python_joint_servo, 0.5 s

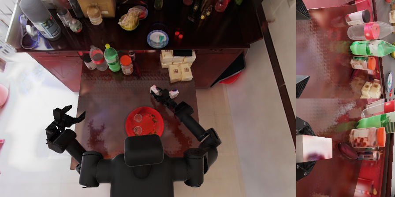R joints -25 -38 47 -89 -41 16 1, 559 -91 79, 71 51 -49, 58 -81 -1, 39. L joints 4 8 46 -129 -30 47 -92, 376 433 233, 74 -34 -58, -40 -91 3, 103. Camera 66 -18 1357, 31 -2 -95, -2 -100 1
right.servo_j([-0.436, -0.655, 0.829, -1.552, -0.709, 0.271, 0.013])
right.gripper.move(0.039)
left.servo_j([0.063, 0.138, 0.806, -2.247, -0.527, 0.825, -1.602])
left.gripper.move(0.103)

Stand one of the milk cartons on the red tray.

right.servo_j([-0.395, -0.763, 0.786, -1.804, -0.789, 0.374, -0.087])
right.gripper.move(0.022)
